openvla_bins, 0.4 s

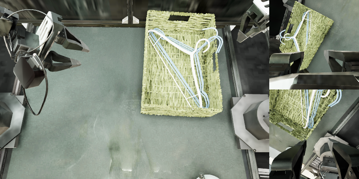R 295 -142 504, -21 41 89, 85 -37 37, 39. L -134 -84 481, 71 23 67, -65 60 48, 40. Camera 710, 1 -33 -94

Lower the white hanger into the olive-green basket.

131 129 126 128 128 128 200 128 128 128 128 128 128 200
